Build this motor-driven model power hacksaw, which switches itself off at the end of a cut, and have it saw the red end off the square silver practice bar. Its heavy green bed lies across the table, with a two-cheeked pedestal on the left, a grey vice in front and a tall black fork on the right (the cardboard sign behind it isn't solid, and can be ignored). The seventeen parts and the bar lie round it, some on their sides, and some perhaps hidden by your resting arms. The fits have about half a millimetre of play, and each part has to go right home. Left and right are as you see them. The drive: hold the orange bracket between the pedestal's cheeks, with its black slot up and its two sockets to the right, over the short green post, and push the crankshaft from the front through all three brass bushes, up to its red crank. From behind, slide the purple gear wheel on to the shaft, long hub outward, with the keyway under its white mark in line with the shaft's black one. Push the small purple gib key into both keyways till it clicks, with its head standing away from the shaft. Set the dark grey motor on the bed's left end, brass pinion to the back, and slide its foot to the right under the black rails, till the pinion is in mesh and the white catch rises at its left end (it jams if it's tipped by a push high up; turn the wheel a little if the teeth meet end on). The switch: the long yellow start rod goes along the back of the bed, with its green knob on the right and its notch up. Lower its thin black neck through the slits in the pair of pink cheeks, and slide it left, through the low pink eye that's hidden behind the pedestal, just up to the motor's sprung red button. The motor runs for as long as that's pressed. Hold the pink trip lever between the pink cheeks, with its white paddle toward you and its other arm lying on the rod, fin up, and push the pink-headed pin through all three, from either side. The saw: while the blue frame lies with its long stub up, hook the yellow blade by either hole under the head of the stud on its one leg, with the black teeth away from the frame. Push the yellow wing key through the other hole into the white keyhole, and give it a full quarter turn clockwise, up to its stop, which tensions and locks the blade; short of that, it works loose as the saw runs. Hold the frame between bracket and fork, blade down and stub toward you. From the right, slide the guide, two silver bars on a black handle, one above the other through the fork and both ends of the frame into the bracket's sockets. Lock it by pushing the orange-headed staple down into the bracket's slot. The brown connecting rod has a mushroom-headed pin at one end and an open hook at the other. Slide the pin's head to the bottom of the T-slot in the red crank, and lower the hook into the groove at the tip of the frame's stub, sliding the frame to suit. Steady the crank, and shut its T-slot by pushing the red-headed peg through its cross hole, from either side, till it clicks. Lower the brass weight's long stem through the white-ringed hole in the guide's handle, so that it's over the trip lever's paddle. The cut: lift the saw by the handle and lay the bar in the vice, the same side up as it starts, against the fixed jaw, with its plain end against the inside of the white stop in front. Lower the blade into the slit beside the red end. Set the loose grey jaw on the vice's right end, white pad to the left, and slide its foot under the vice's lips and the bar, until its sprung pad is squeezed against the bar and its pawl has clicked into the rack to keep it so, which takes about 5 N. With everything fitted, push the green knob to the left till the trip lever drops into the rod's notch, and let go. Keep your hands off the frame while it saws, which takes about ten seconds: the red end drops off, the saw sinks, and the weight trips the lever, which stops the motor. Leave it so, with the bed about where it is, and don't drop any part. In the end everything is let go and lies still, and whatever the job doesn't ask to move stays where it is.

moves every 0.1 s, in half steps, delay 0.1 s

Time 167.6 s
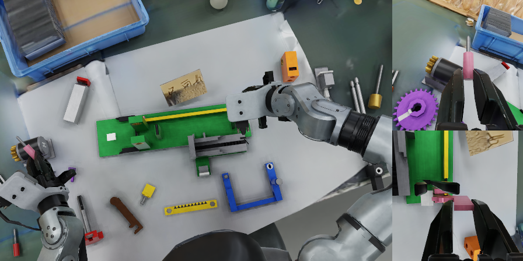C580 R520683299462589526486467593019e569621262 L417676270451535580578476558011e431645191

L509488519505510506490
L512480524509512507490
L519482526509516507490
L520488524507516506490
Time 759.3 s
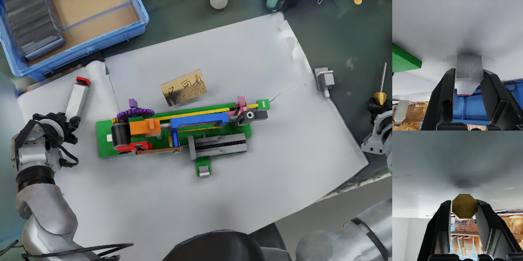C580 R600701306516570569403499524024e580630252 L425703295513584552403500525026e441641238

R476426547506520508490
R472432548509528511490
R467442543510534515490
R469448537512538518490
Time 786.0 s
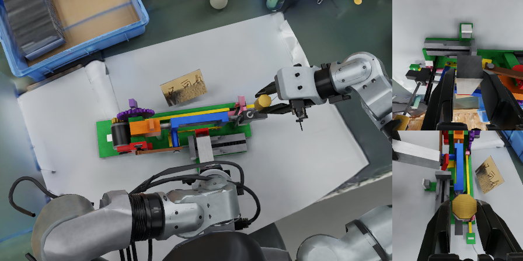C580 R523660291423562488485500599024e577621254 L502668260496597526401500486026e461605240

hold
R502502501
R499504502
R499508502
R499510502
R502510501
R502512501
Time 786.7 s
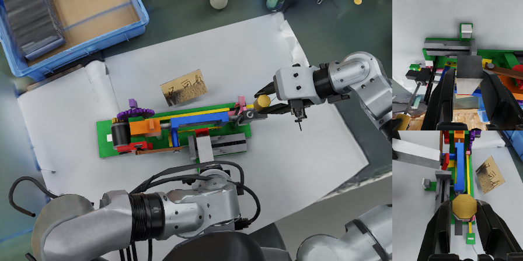C580 R523661291423563487484500599024e576621254 L502668260496597526401500486026e461605240

R500514500
R499516502
R499514502
R499514502
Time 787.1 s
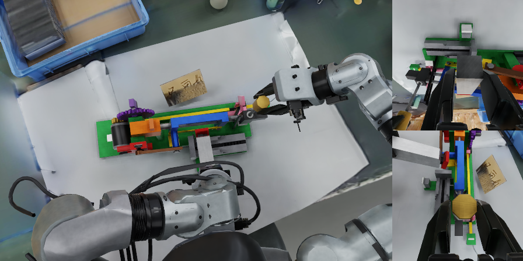C580 R523663291423563487484500599024e576621254 L502668260496597526401500486026e461605240

R502512501
R502514501
R499514502
R499514502
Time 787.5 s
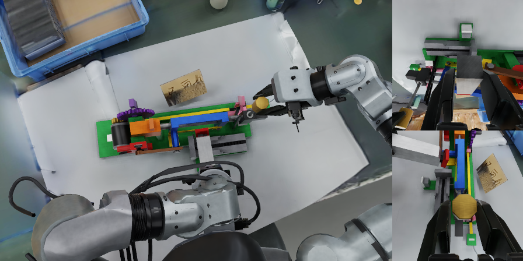C580 R522664290423563487484500599024e576622255 L502668260496597526401500486026e461605240

R499512502
R502512501
R500514500
R499514502
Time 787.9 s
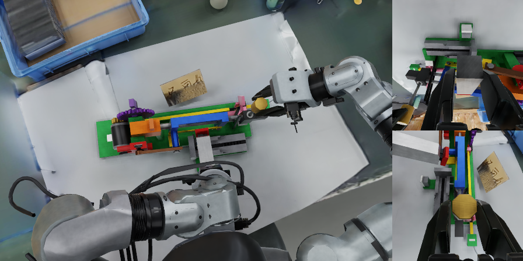C580 R522665290423563487484500599024e576622255 L502668260496597526401500486026e461605240

R499514502
R500512500
R499512502
R499514502
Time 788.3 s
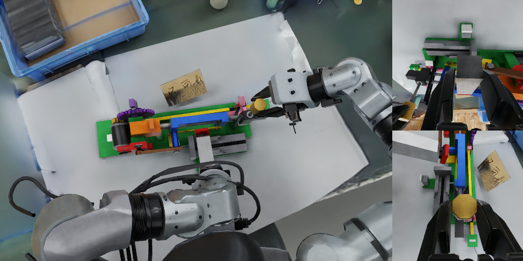C580 R522667290423563487484500599024e576623255 L502668260496597526401500486026e461605240

R499514502
R499516502
R499516502
R500500500500500500490
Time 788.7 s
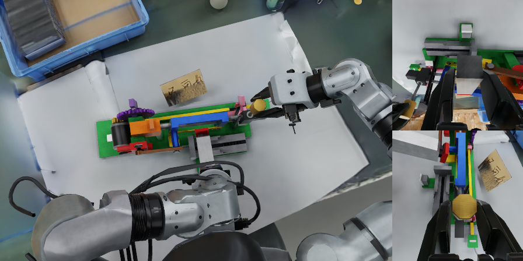C580 R522668290423562487483500599024e576623256 L502668260496597526401500486026e461605240

R500500500
hold
hold
hold
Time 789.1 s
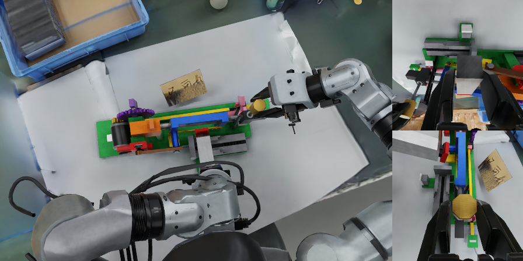C580 R522668290423563487483500599024e576623256 L502668260496597526401500486026e461605240

R502500501
R503498503500504500490
hold
hold
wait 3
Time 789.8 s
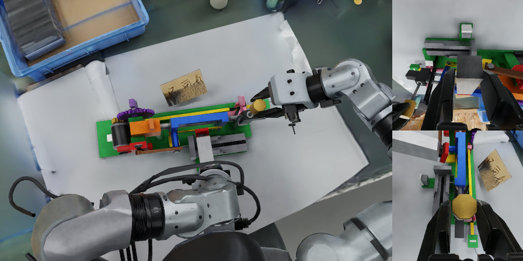C580 R522667290423562487484500599024e576623256 L502668260496597526401500486026e461605240

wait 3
R502504501
R502506501
R500508500
R500510500
R500512500
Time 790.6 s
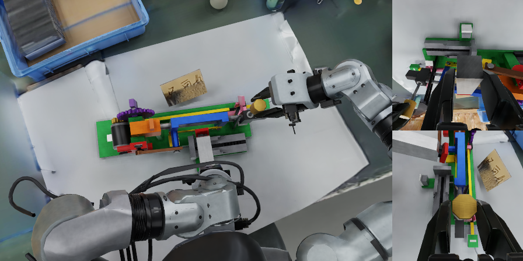C580 R522668290423562488484500599024e576623256 L502668260496597526401500486026e461605240

R500514500
R499516502
R498516501
R498516499
